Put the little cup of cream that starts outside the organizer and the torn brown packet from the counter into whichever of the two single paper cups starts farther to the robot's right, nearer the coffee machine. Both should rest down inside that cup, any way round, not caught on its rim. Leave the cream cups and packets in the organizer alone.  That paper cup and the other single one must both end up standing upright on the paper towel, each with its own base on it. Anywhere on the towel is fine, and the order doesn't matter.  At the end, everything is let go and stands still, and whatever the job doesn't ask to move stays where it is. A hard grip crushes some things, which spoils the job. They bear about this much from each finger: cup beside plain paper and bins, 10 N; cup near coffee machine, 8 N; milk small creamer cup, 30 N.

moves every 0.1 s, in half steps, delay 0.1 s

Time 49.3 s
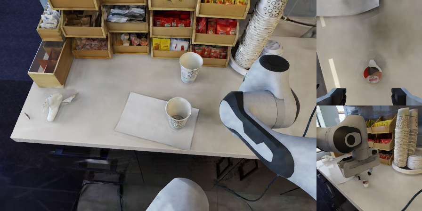C561 R572685342500600499532501595054e564585234

R500504510
R501502506
hold
hold
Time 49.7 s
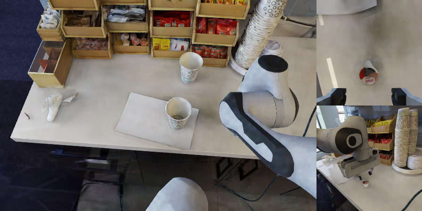C561 R572685343500600500531500595054e565586235

hold
hold
hold
R492516501500490500500
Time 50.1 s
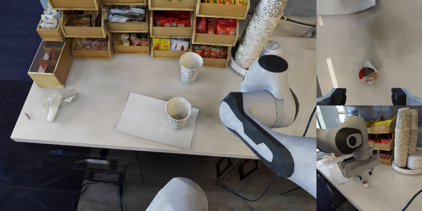C561 R572685343501600500532500595054e565586235

R485532504500480500500
R483532502500480500500
R484538501500482503500
R490536497500486503500
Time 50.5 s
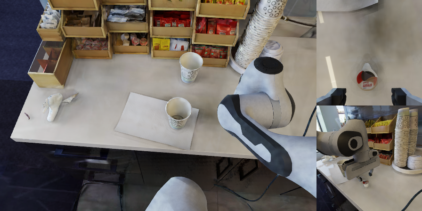C561 R570689344501600500527500596054e566587237

R495536496500488503500
R496532495500490503500
R496528495499492502500
R497524498499492502500
